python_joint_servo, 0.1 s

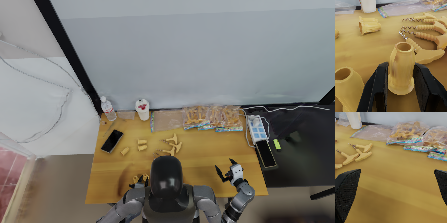R joints 22 -20 -67 -36 30 41 73, 170 -277 181, 89 38 -26, 39 -92 -2, 82. L joints 25 52 -47 -10 -10 -41 38, 157 135 45, 96 -21 -18, -22 -97 -3, 25. Camera -163 -10 1152, 57 1 -82, -2 -100 -2
right.servo_j([0.379, -0.341, -1.175, -0.632, 0.523, 0.721, 1.274])
right.gripper.move(0.082)
left.servo_j([0.442, 0.905, -0.827, -0.177, -0.181, -0.724, 0.665])
left.gripper.move(0.025)

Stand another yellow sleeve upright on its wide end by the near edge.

left.servo_j([0.457, 0.884, -0.855, -0.146, -0.162, -0.748, 0.650])
left.gripper.move(0.014)
